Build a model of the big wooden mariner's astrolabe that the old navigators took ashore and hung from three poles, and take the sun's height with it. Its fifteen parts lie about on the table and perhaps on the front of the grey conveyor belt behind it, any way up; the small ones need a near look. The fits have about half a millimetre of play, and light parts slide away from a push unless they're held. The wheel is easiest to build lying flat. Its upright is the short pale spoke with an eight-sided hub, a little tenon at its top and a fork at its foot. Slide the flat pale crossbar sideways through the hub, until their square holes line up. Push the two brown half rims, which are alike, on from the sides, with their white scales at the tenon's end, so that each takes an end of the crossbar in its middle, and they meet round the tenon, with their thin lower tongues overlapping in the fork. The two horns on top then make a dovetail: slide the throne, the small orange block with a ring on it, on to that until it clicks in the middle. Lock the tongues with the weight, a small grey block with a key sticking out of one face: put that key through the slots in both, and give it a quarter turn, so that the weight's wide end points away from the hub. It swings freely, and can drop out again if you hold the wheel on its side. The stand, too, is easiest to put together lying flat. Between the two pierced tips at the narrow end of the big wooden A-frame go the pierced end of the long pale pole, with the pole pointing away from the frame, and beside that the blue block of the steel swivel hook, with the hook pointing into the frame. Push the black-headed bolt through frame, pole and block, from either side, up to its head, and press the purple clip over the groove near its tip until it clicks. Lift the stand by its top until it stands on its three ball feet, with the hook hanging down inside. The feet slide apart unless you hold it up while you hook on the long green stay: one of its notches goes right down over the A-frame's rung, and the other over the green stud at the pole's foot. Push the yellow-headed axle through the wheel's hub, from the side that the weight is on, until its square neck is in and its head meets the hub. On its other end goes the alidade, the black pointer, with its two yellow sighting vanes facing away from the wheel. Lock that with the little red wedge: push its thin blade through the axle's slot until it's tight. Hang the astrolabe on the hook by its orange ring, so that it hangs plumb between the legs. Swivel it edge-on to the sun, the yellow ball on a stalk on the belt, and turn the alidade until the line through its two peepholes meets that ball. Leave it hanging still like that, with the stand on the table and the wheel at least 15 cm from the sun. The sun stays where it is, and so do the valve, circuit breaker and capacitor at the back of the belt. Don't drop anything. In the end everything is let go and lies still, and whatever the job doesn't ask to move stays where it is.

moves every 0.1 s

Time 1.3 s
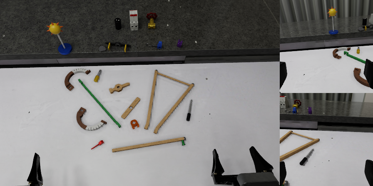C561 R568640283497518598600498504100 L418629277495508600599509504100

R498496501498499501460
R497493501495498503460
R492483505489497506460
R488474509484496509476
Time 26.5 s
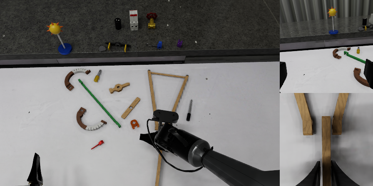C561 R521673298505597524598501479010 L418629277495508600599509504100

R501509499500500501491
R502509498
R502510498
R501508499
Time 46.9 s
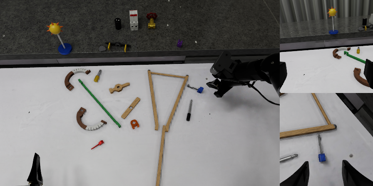C561 R568651349462583540560489579039 L418629277495508600599509504100

R499516493490492505500
R497514493491493506500
R496512493491494507500
R494509493492495507500
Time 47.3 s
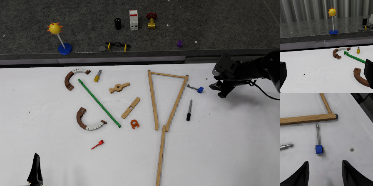C561 R571656350462587533556493583039 L418629277495508600599509504100

R492506492493495507500
R490504492494496507500
R490504492494496508500
R490504492494497508500
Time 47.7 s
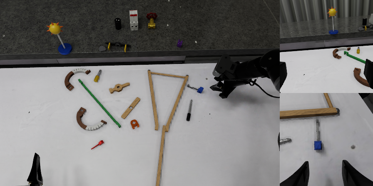C561 R573659350462588530553494585039 L418629277495508600599509504100

R490504491493497508500
R489502491494497508500
R487499491495498508500
R486497491496498508500
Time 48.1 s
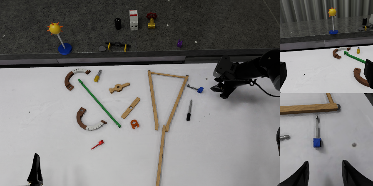C561 R574661350463588528552495585039 L418629277495508600599509504100

R486496491496498509500
R486496491496498509500
R486496491496499509500
R487496493496499508500
R489497495497499506500
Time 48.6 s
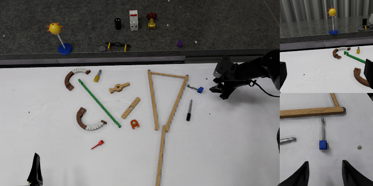C561 R572660349458587525551500586039 L418629277495508600599509504100

R493498497498500503500
R496499498
R498500499
hold
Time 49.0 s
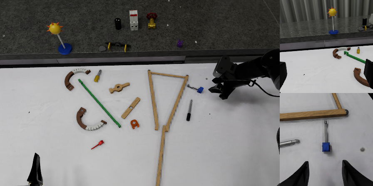C561 R571660348456587524551502586039 L418629277495508600599509504100

hold
R495507501500499500486
R492513504500499500486
R489520506500498500493
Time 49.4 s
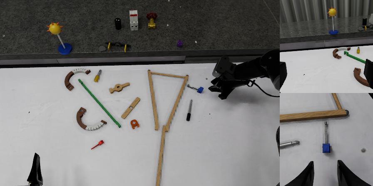C561 R570661349456587524551503586027 L418629277495508600599509504100

R488523507
R489521506
R491518505
R493514505
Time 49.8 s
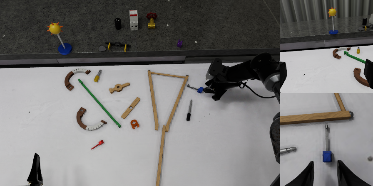C561 R567667350455586523551503586026 L418629277495508600599509504100

R494512504
R494511503
R495511503
R496509502
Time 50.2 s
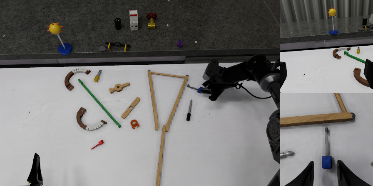C561 R565670351455586523551503586026 L418629277495508600599509504100

R496509501
R496508501
R497507501
R498505501
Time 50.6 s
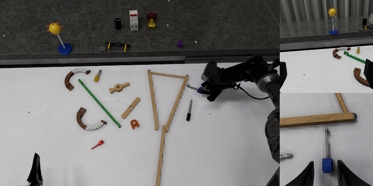C561 R565671352455586523551503586026 L418629277495508600599509504100

R499504500
R499503500
R499503500
R499503500
R499502500500499499474
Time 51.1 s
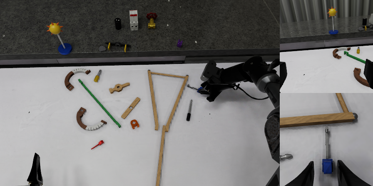C561 R564672352456586523551503586019 L418629277495508600599509504100

R500502500500499499474
R500501500500499500489
R500501500500499500492
R500501500500500500492
R500501500500500500492
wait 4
R500500500
R500499499
R499498499
R499497499
R499488499
R498479498
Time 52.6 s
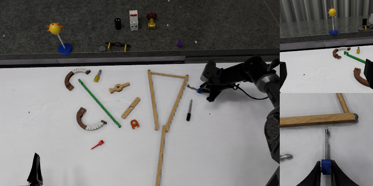C561 R564671352455587523550503587009 L418629277495508600599509504100

R496469495499502499492
R495460494498503499492
R489461487496510497492
R484467481494516495492
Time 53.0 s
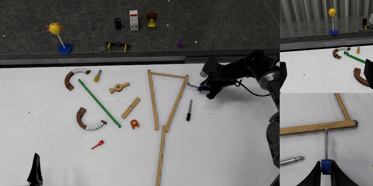C561 R561663349458588522555505583009 L418629277495508600599509504100

R481475475493520495492
R482481475493523494492
R485484477495525494492
R487486479497526494492
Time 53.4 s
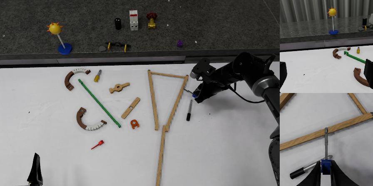C561 R553657339469593521573509568009 L418629277495508600599509504100

R488488481499526494492
R490490483501526494492
R491492485504526495492
R491493487506526496492
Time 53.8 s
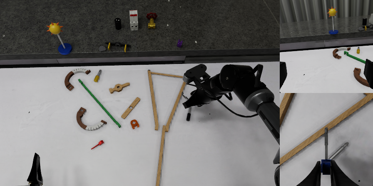C561 R548655330481595525589506545009 L418629277495508600599509504100

R491494490508525498492
R490495493509524499492
R490496496510522500492
R489497497511521501492
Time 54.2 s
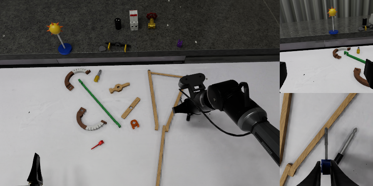C561 R543655322489594533598505519009 L418629277495508600599509504100

R486498499513519503492
R484499500514517504492
R481500501514515506492
R479500501513514508492
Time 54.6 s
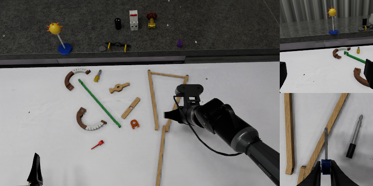C561 R537657317492590542600510498009 L418629277495508600599509504100

R475501499513512510492
R472502498512510512492
R471503497511507512492
R473503499509504511492
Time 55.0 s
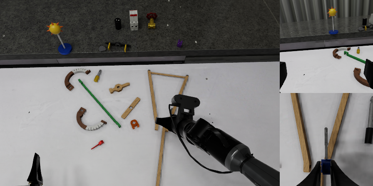C561 R529660312489586549596522483009 L418629277495508600599509504100

R477502500508501509492
R482499503507499506492
R485501505506498504492
R487502506506497503492
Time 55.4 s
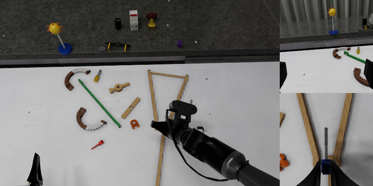C561 R525662309485584552593529479009 L418629277495508600599509504100

R489503506505496502492
R489505505504495502492
R490506505504495501492
R491507506504495500492
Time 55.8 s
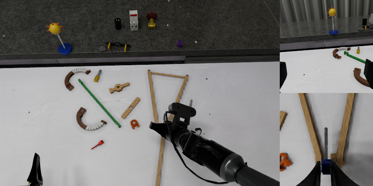C561 R524664309484583553592532478009 L418629277495508600599509504100

R492508507504495500492
R493506507504495499492
R493503506503494499492
R494501506503494499492
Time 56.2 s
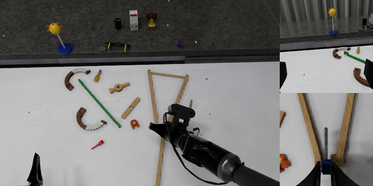C561 R524666309483583554592533478009 L418629277495508600599509504100

R494501506503494499492
R494500506503495499492
R495501506503495499492
R496500505503495499492
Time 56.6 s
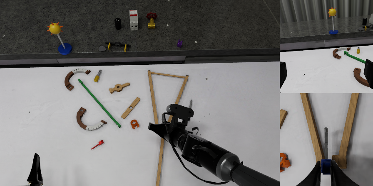C561 R523666310482582554593533481009 L418629277495508600599509504100

R497499504502497500492
R499499503
R501500502
R501499502
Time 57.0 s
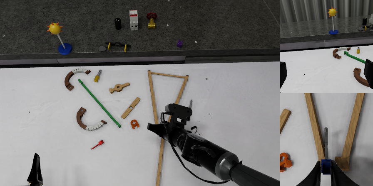C561 R522666310481582555593533484009 L418629277495508600599509504100

hold
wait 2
R499502501
R499504500
R499506500
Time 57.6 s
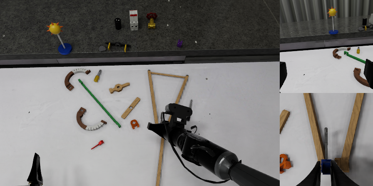C561 R522667311481581555593533483009 L418629277495508600599509504100

R499506500500501500492
R500507498
R502506497
R502505496
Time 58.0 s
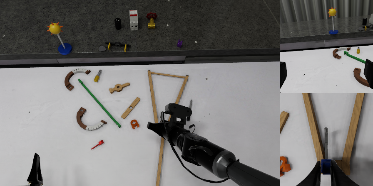C561 R522668311481581556592534482009 L418629277495508600599509504100

R502505496
R503505497
R503505497
R503506497
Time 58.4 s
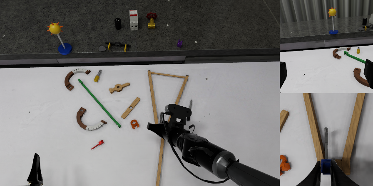C561 R522668311481581556593534483009 L418629277495508600599509504100

R503506497
R502506498498500495492
R502505498498500491492
R500504498497500484492
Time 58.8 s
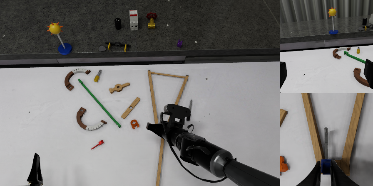C561 R522669312484582555594530483009 L418629277495508600599509504100

R501505498496501480492
R501506497495501479492
R503507496495501479492
R503509494495501484492
